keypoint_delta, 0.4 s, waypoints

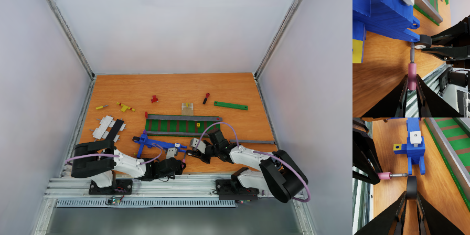R 94 917 336, -69 71 15, 24 3 97, 16. L 33 915 272, 65 68 35, 75 -64 -15, 14. Camera 944, 0 85 52, 100 0 0

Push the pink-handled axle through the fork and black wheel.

R505493502496493513487492483 L504496498499501495521485492
